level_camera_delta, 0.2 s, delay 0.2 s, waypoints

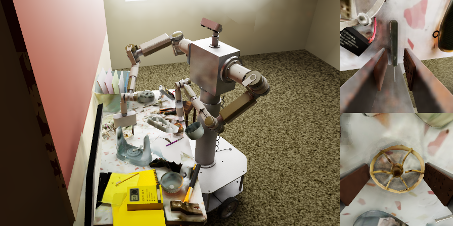R -295 1271 1596, 0 100 0, 91 0 41, 84. L 78 1258 1772, 9 99 14, -3 -14 99, 24. Camera 1289, 0 56 83, 100 0 0

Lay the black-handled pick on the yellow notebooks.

R500499501500499500501 L501512500500500500476
